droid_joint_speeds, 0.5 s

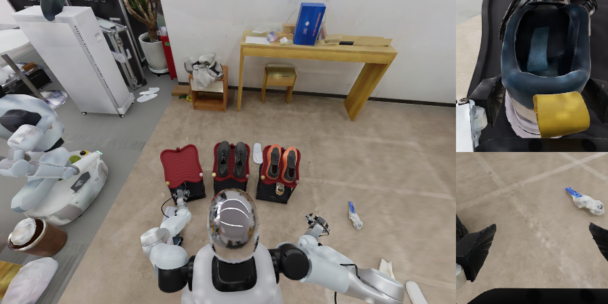R joints -119 23 37 114 77 29 53, 295 -596 329, 62 -63 -47, -71 -70 0, 93. L joints 26 -59 43 -47 -72 -29 -25, 668 352 169, 93 20 -32, 21 -98 0, 72. Camera -128 24 1557, 64 -4 -77, -7 -100 0

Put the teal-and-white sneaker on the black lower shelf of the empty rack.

[0.00, 0.00, 0.00, 0.00, 0.00, 0.00, 0.00, 0.00, 0.02, 0.00, -0.06, -0.01, 0.04, 0.02, 0.01, 0.10]
